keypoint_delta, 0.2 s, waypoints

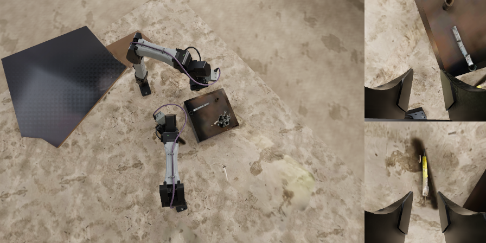R -88 956 146, -31 87 37, 78 1 62, 46. L 97 854 405, 52 86 -2, -3 0 -100, 51. Camera 1070, 0 98 21, 100 0 0

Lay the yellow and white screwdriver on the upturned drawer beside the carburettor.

R500500500504500503496500497 L484496502489506496492505505
